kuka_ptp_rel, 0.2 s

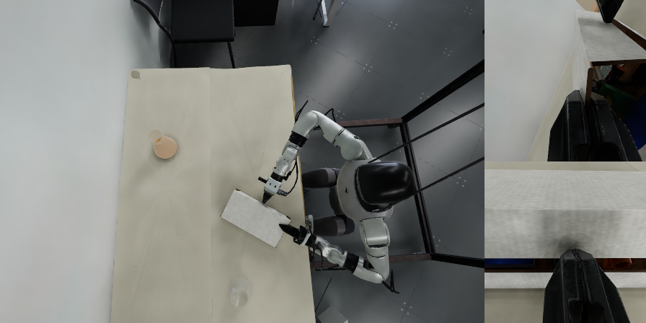R joints -65 -62 75 -11 72 13 3, 318 -14 83, 49 73 -48, 83 -56 -1, 0. L joints 9 48 -23 -24 31 -8 19, 263 88 93, 83 -56 -2, -25 -35 -91, 2. Camera 417 89 1143, -2 -25 -97, -100 10 0

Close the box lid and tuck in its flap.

R: PTP_REL {A1 -0.62, A2 1.60, A3 -0.06, A4 1.26, A5 0.07, A6 0.55, A7 -0.22}
L: GRIP(0.0)
